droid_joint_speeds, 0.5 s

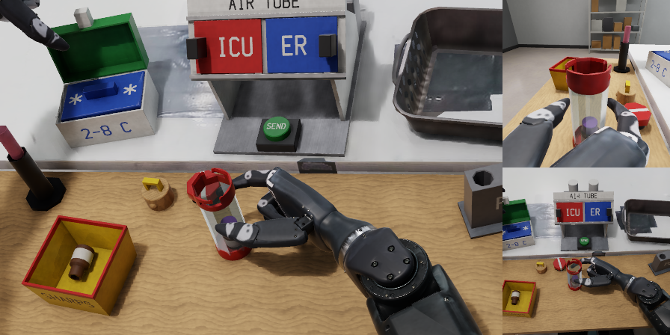R joints -30 -9 28 22 11 4 21, 440 68 53, -21 97 -10, 98 21 -2, 41, tips 8 88 167, 8 148 177, -5 102 119, -25 104 120, -43 106 119. L joints -83 47 -88 45 -29 14 -24, 630 290 165, 4 -40 -91, 98 21 -4, 88, tips -18 70 167, -19 172 172, -2 100 118, 18 103 120, 36 106 119. Camera 18 -210 693, 58 31 -76, 22 -95 -22

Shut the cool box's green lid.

[0.00, 0.00, 0.00, 0.00, 0.00, 0.00, 0.00, 1.00, 0.000, 0.000, 0.000, 0.000, 0.000, 0.000, 0.000, 0.000, 0.000, 0.000, 0.000, 0.000, 0.000, 0.000, 0.000, 0.09, -0.06, 0.00, 0.12, 0.01, -0.11, 0.04, 0.02, 0.000, 0.000, 0.000, 0.000, 0.000, 0.000, 0.000, 0.000, 0.000, 0.000, 0.000, 0.000, 0.000, 0.000, 0.000]
